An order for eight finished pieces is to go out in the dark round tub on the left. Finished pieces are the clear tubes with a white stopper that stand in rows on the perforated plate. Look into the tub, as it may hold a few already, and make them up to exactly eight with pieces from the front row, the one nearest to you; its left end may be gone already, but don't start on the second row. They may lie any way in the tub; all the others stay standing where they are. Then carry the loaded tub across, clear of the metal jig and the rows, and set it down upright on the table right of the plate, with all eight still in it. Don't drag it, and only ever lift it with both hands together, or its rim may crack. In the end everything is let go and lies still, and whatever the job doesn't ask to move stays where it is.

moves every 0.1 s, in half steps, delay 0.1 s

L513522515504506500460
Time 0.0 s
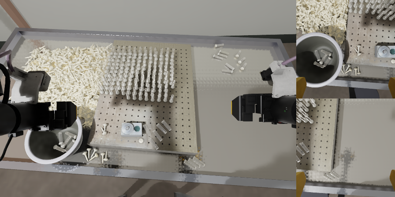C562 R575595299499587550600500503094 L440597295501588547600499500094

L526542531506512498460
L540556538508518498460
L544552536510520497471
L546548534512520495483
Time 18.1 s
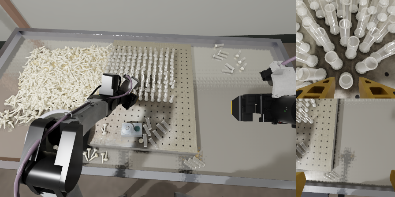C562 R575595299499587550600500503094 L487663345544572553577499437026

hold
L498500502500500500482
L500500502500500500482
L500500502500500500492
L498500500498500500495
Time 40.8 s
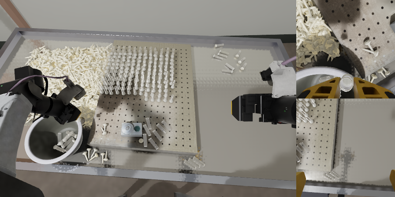C562 R575595299499587550600500503094 L435639311525594523580494441014

L422510458497508514504
L424522458493508514500
L432540457491508512490
L440558457490508507490
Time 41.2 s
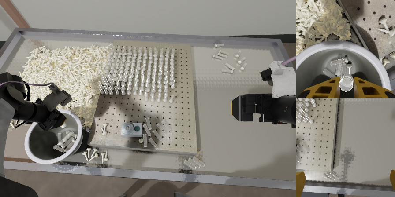C562 R575595299499587550600500503094 L422640306518596522580498441014

L452576460492508504504
L464590460492508500500
L482592463492506498490
L494582468494506496490
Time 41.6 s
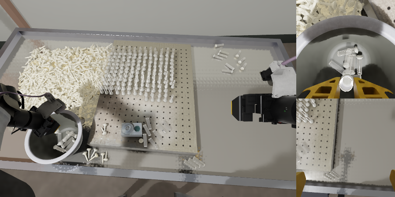C562 R575595299499587550600500503094 L413650303515597520580501440014

L501570472494506496504
L503548474494504496500
L505542476494502496490
L503538478
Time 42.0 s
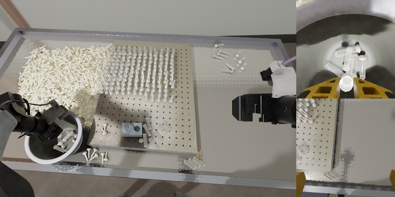C562 R575595299499587550600500503094 L412659302515597519579500438014

L505542478496502496504
L507540476494502496500
L507536476494502496490
L505534476496502496490
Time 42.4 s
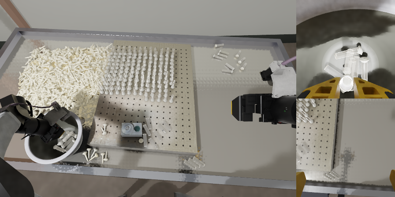C562 R575595299499587550600500503094 L412662302515597519579500438014

L505534478496502496504
L507536476496500494500
L507530476494500494490
L507522476494500494490
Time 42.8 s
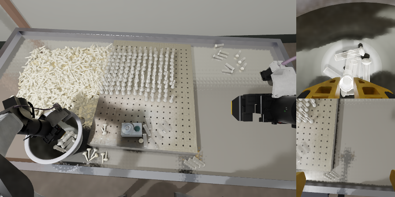C562 R575595299499587550600500503094 L412666302514597519579501438014

L507516478496502496504
L507514478
L507514478496500496490
L507514478
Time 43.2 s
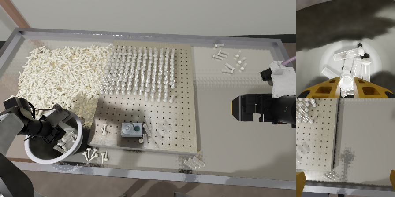C562 R575595299499587550600500503094 L412667301515597519579500438014

L505510484498502496504
L504504492
L502500496502502498490
L504498500
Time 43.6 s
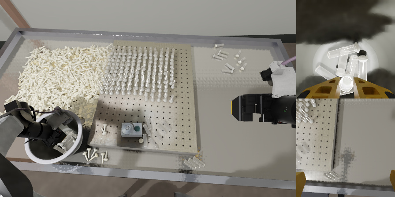C562 R575595299499587550600500503094 L412668299516597517578498438014

L502498502502500498504
L502496504
L502496504502500500490
L502496504
